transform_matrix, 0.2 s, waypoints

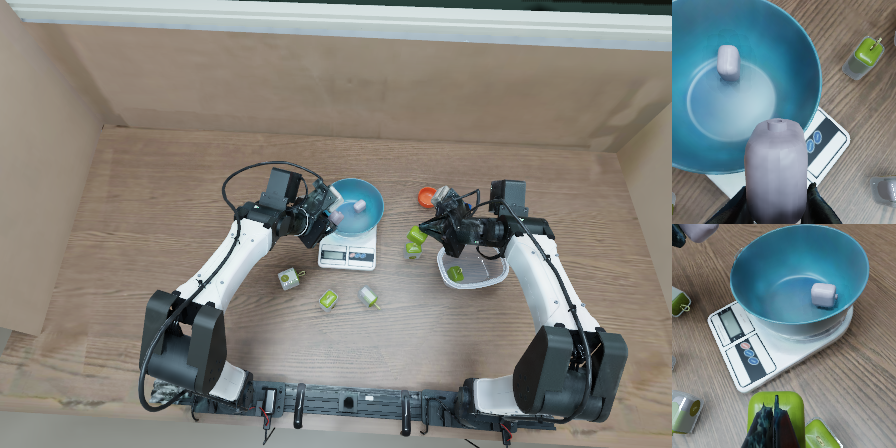R 357 -143 200, 31 74 -59, 86 -48 -14, 3. L 367 72 172, 33 -58 -74, -77 -62 14, 21. Camera -18 32 928, 46 3 -89, 5 -100 0
right matrix: 0.391 0.865 0.315 0.357 0.465 -0.481 0.743 -0.143 0.794 -0.144 -0.591 0.200; gripper: 0.003
left matrix: 0.545 -0.770 0.333 0.367 -0.522 -0.622 -0.584 0.072 0.656 0.144 -0.740 0.172; gripper: 0.021

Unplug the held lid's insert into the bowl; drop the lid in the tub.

right matrix: 0.548 0.731 0.406 0.349 0.430 -0.663 0.613 -0.188 0.717 -0.161 -0.678 0.191; gripper: 0.000
left matrix: 0.666 -0.649 0.368 0.399 -0.522 -0.757 -0.393 0.073 0.534 0.069 -0.843 0.167; gripper: 0.000
